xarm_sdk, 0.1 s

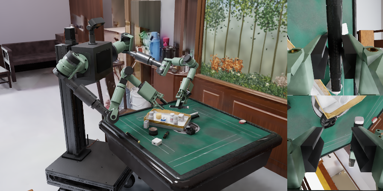R 487 -52 183, 72 23 -65, 25 80 55, 32. L 586 -28 184, -14 -75 -65, -41 -55 73, 15. Camera 936 -1678 866, -32 88 -34, 94 34 0
right.set_servo_cartesian([487.3, -52.0, 183.3, 140.0, 31.4, 139.2])
right.set_gripper_position(363)
left.set_servo_cartesian([585.5, -27.7, 183.8, 131.8, -13.4, -22.4])
left.set_gripper_position(173)

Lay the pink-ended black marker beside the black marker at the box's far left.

right.set_servo_cartesian([484.4, -66.6, 179.5, 142.5, 23.9, 134.8])
right.set_gripper_position(377)
left.set_servo_cartesian([617.4, 11.6, 182.7, 138.3, -5.2, -11.4])
left.set_gripper_position(98)
